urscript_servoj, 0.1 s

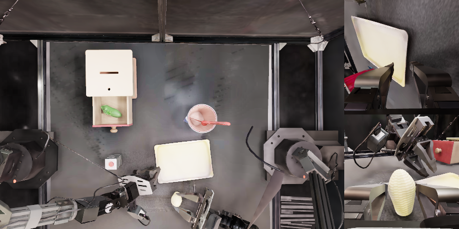R joints 48 40 36 70 -82 -12, -152 -51 45, 35 93 -5, 94 -35 -1, 38. L joints -19 16 37 79 25 -13, -46 26 31, 28 -62 -74, -10 74 -66, 26. Camera 148 0 826, 0 -4 -100, 0 -100 4
servoj([0.8353, 0.7008, 0.6304, 1.2198, -1.4347, -0.2119]) # right
rq_move(74) # right
servoj([-0.3373, 0.2813, 0.6384, 1.3793, 0.4450, -0.2193]) # left
rq_move(131) # left

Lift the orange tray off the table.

servoj([0.8337, 0.7378, 0.6326, 1.2130, -1.4533, -0.1953]) # right
rq_move(255) # right
servoj([-0.3399, 0.2786, 0.6351, 1.3735, 0.4469, -0.2181]) # left
rq_move(137) # left
